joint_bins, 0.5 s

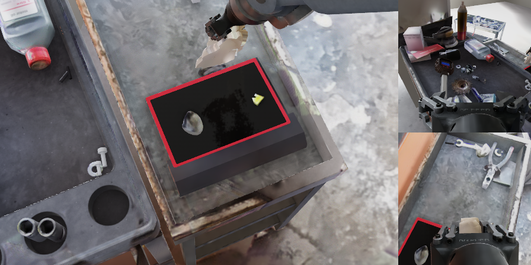R joints -137 -70 65 90 132 -23 13, 569 -102 -29, 32 19 -93, 51 -86 1, 39. L joints 143 -53 -112 -121 -53 35 52, 291 455 174, 73 -33 -59, -38 -92 5, 102. Camera 79 25 865, 31 -6 -95, -18 -98 0

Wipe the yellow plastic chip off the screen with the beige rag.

137 136 119 153 105 140 130 0 128 128 128 128 128 128 128 255
